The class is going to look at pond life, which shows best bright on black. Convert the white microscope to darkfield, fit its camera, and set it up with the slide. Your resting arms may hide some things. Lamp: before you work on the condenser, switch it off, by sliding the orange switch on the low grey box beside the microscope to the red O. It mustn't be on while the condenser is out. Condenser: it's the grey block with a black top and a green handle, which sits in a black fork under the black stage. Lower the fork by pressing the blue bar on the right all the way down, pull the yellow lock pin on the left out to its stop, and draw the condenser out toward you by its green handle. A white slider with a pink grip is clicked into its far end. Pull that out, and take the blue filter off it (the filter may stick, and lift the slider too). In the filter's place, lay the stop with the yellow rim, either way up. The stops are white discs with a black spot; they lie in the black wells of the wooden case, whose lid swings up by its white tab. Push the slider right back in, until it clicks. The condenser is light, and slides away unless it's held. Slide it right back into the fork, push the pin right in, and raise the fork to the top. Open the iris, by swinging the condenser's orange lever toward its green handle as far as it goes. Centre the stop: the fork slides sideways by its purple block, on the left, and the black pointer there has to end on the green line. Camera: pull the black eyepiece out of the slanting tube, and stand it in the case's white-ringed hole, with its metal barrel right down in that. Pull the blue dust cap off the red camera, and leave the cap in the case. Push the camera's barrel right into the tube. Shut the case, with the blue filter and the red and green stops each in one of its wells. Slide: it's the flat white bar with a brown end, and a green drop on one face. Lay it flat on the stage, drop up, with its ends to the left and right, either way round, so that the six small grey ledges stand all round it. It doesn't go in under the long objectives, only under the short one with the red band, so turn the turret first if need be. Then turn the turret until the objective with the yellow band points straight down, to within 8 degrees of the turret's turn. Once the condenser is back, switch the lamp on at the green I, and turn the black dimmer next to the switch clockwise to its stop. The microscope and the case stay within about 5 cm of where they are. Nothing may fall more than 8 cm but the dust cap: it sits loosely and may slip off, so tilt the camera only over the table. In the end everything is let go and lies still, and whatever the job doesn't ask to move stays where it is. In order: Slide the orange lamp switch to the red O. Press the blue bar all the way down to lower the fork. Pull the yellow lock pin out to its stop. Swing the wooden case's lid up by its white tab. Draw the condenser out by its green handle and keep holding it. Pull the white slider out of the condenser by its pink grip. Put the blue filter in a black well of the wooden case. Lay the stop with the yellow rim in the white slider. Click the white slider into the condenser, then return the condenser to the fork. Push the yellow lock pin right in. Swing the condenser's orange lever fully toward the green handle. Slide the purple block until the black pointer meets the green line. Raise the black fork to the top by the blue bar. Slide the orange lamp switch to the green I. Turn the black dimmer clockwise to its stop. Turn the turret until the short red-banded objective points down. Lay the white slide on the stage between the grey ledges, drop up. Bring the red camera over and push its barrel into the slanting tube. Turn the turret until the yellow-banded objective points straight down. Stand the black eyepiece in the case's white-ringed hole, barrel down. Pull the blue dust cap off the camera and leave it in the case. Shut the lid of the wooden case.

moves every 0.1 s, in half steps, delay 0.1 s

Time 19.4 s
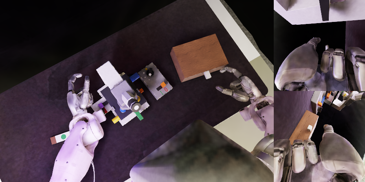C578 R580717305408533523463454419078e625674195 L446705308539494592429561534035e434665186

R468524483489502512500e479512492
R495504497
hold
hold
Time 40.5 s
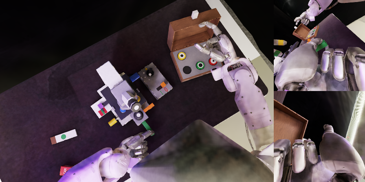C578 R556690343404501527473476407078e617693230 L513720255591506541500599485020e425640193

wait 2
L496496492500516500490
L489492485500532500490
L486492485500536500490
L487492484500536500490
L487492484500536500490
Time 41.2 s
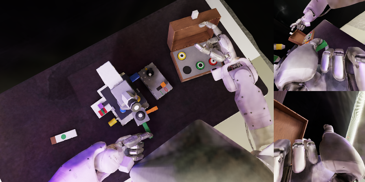C578 R556690343404501527473476407078e617693230 L511719251598505520498599485020e425636195

L487494484500536500490
L487496484502536501490
L489498485502534501490
L494498491500520500490e512476538
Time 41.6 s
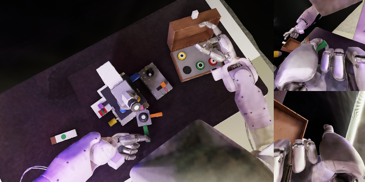C578 R556690343404501527473476407078e617693230 L508718248600505493494599487020e426633200

L494498491500518500490e514472542
L491498491500524500490
L492500490499522502490
L492500490499520502490
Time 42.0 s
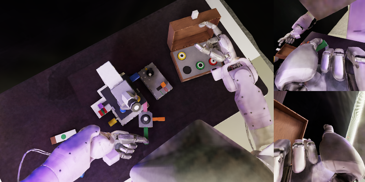C578 R556690343404501527473476407078e617693230 L506717245597506476491599488020e429628209

L492500490500520500490e520476541
L494500491500520500490e525472544
L496498495500516500490
L495498494500514500490
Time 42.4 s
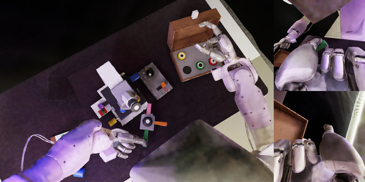C578 R556690343404501527473476407078e617693230 L505717244593505464490599489020e432625214

L495500494500514500490
L495500494500514500490e521482532
L495500494500512500490e525478534
L495498497502512501490
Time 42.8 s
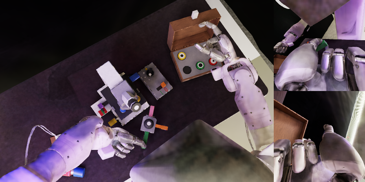C578 R556690343404501527473476407078e617693230 L504717242589505454489599490020e435624219

L498498496500510500490
L498498496500510500490
L496500495500512500490e518490523
L495500494500514500490e522488525
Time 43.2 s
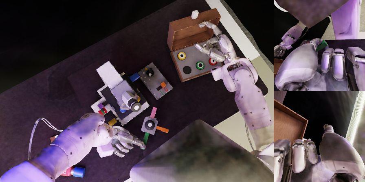C578 R556690343404501527473476407078e617693230 L503717241585506447488599492020e437622222

L495500494500514500490
L495500494500512500490
L496500495500510500490
hold
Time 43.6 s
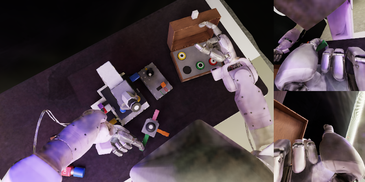C578 R556690343404501527473476407078e617693230 L502717240580506440488599493020e440621225

Le507494507
Le505494506
hold
hold
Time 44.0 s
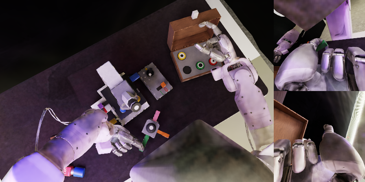C578 R556690343404501527473476407078e617693230 L502717240578506438487599493020e442621226

hold
R500500500500500500460
R500500500500500500460
R500500500500500500477
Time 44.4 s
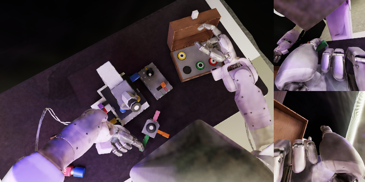C578 R556690343404501527473476407046e617693230 L502717240579506438487599493020e442621226

hold
hold
hold
hold
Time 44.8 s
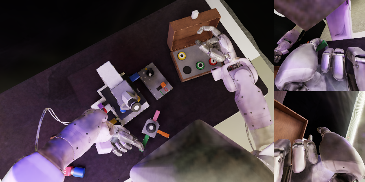C578 R556690343404501527473476407033e617693231 L502717240579506438487599493020e442621226

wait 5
R482492495504494498500e501500506
R434474476514476490500e506498526
R378454444528452481500e510494551
R345448408539432469500e514490574
R340460373546420459500e518480589
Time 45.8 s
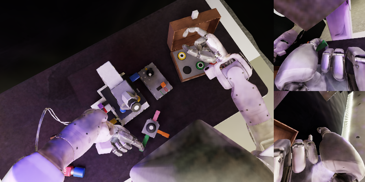C578 R537684334401510503496492400033e618692238 L502717240579506438487599493020e442621226

R360488345551416452500e522470597
R399522334551416445500e524458595
R450552342547420440500e524450591
R497572366544428438500e524444581
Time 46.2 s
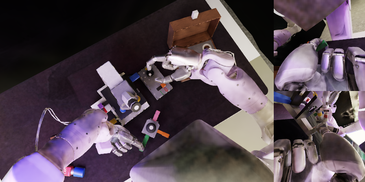C578 R511684301426553457557516420033e623686257 L502717240579506438487599493020e442621226

R531580397539440442500e522444567
R550572430531454449500e520448551
R552554458523468460500e515460535
R535532478514482476500e509476519
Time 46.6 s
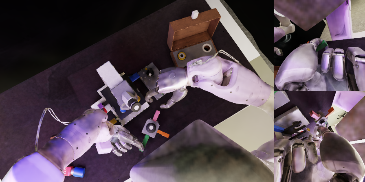C578 R519701280478587456589500455033e627675270 L502717240579506438487599493020e442621226

R513512492504494491500e504490508
hold
hold
hold
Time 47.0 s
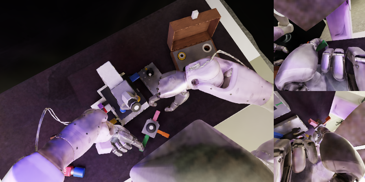C578 R520702279482589457591497458033e628673272 L502717240579506438487599493020e442621226

hold
R499512494
R497522490
R495524489
R496518492
R496516492e503492507
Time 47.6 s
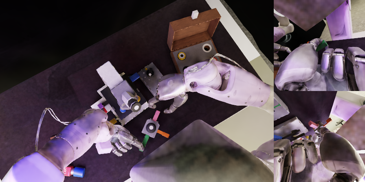C578 R520706277483589457591497458033e628673271 L502717240579506438487599493020e442621226

R494518491e501490508
R497518493
R497516493
R497514493
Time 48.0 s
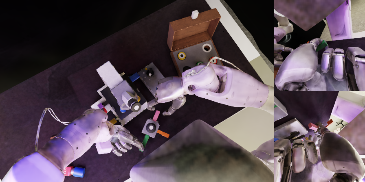C578 R519710276483589457591497458033e628673272 L502717240579506438487599493020e442621226

R496512492
R496512495
R496510495e500494507
R496510495e500492510
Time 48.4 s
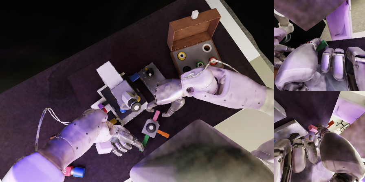C578 R519713274483589457591497458033e628673271 L502717240579506438487599493020e442621226

R500508497499498502500
R500506497
R498506496
R498506496
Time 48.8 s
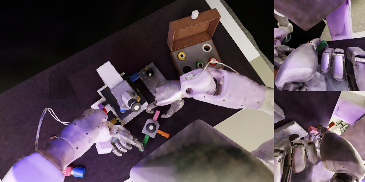C578 R518714274483588456591497458033e628672272 L502717240579506438487599493020e442621226

R498508496
R498508496
R498506496e500494507
R498506496e501492508
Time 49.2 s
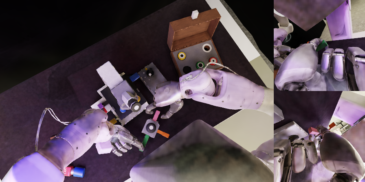C578 R518716273483588456591497459033e627673272 L502717240579506438487599493020e442621226

R498506499
R497506498
R497506498
R498506499
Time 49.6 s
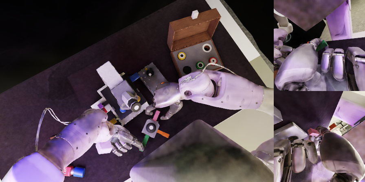C578 R518717272483588456591497459033e627672273 L502717240579506438487599493020e442621226

hold
hold
hold
hold
R498500499500500500474
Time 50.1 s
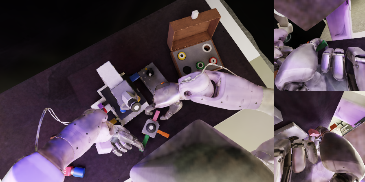C578 R518718272483588456591497458033e627673273 L502717240579506438487599493020e442621226

R498500499500500500474
R500500500500500500492
R500500500500500500494
R500498500500500500494
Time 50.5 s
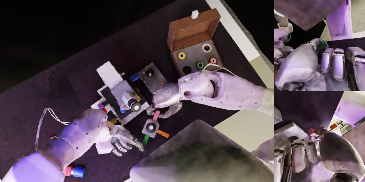C578 R517718272482588456591497458013e627673272 L502717240579506438487599493020e442621226

R502500501500500500494
R504500505
R504500508
R507500515
R511500520
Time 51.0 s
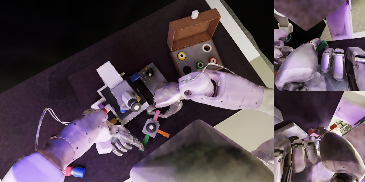C578 R518718273482588456591498459013e627672273 L502717240579505439488599493020e442621226

R509500521
R507500517
R506500516
R507500515e504484512
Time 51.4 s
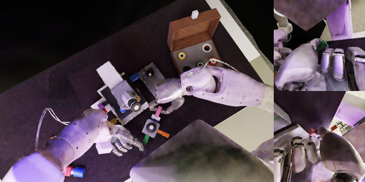C578 R520718277483588456591497459013e628671274 L502717240579505439488599493020e442621226

R505498513e504482512
R504498512
R503500510
R503500510
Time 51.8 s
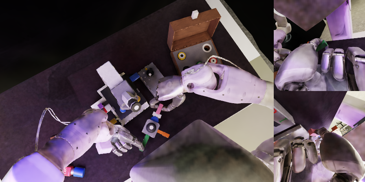C578 R521718279483588456591497459013e628669275 L502717240579506439488599493020e442621226

R503498510
R503498510
R503498510
R504498508e503486510
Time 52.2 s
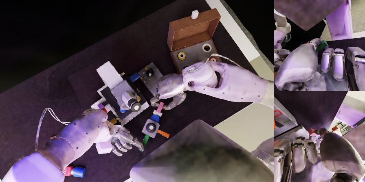C578 R522718281483588456591497459013e628668276 L502717240579506438488599493020e442621226

R504500508e502484511
R503500510
R503498507
R503498507
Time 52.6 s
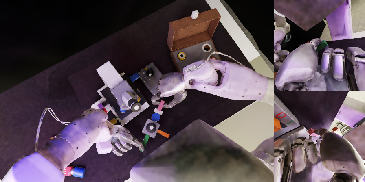C578 R522718282483588456591497458013e629666277 L502717240579505438488599493020e442621226

R503500507
R503500507
R503498510
R503498507
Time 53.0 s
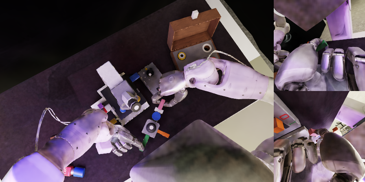C578 R523718284483588456591497458013e629666277 L502717240579505438488599493020e442621226

Re501488508
Re501490508
hold
hold
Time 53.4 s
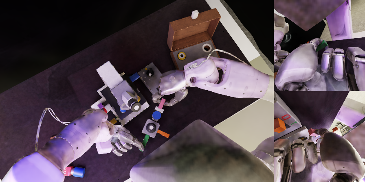C578 R523718284483588456591497459013e629664278 L502717240579505438488599493020e442621226

hold
R503504502500504500490e505498496
R515514506500510500490e517492490
R533528509502518501490e531482480
R548538515503526500490e540472474
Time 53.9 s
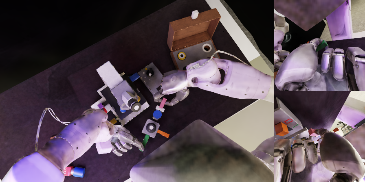C578 R526720285480588457588498453013e631663277 L502717240579506438488599493020e442621226

R558540514501528498490e543464474
R561538514504528498490e539456479
R560534513504526498490e533454484
R554526511504522498490e524456490
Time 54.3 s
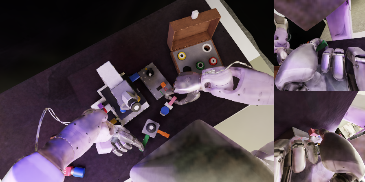C578 R537728289472589465577499436013e639655272 L502717240579506438488599493020e442621226

R540518506504516498490e515464496
R523510502501508498490e508478499
R510504500e503492500
hold
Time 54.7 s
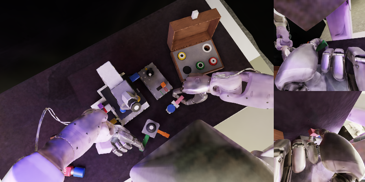C578 R544731290470590469570499429013e643649271 L502717240579506438488599493020e442621226

hold
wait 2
R500502500503500500490
R500506500
R498508499506500499490
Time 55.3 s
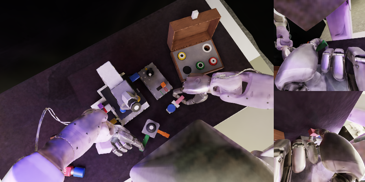C578 R545732290470591470570500429013e643649271 L502717240579506438488599493020e442621226

R498508499
R498508499503500500490
R500508500504498501490
R500504500
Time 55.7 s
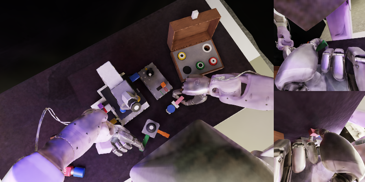C578 R545734290470592473571502429013e643651270 L502717240579506438488599493020e442621226

R498504499
R498508499
R500506500
hold
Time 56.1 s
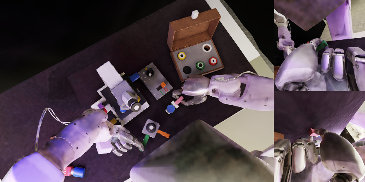C578 R544735290470592474571503429013e642652270 L502717240579506438488599493020e442621226

hold
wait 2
R500500500501500498535
R500500500501500498535
R501500498498500499526
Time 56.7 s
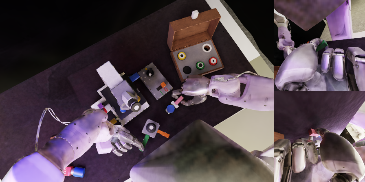C578 R544735290471592474571503430029e642652270 L502717240579506438488599493020e442621226

hold
hold
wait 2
R502488504
R505478506
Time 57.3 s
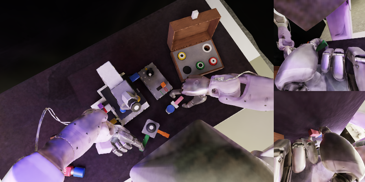C578 R545734290471592473571502429044e643651270 L502717240579506438488599493020e442621226

R505486503
R502496501
hold
hold
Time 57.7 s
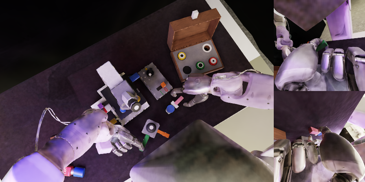C578 R545732291471592473571502430044e643649271 L502717240579506438488599493020e442621226

hold
R487492491500498500500e500508497
R465472470496490499500e498524489
R452456457494484498500e497536483
R464462465496486499500e498530486
R484482484e497514493
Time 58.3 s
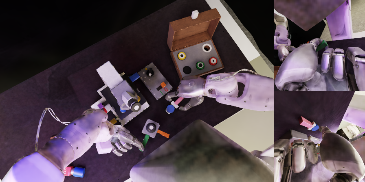C578 R538726285474591469576500435044e642653269 L502717240579506438488599493020e442621226

R497496498
hold
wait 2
R496520495e496520492
R486556485e486556478
